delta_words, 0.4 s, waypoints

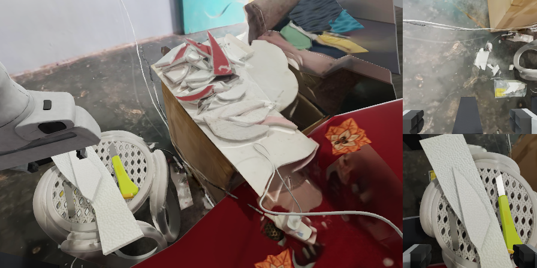R -290 347 215, -3 100 8, 93 0 36, 78. L -588 181 759, -2 100 -2, 43 -1 -90, 78. Camera 492, 0 78 63, 100 0 0

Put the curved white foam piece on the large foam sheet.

R right 7 down 45 away 14 ccw 17
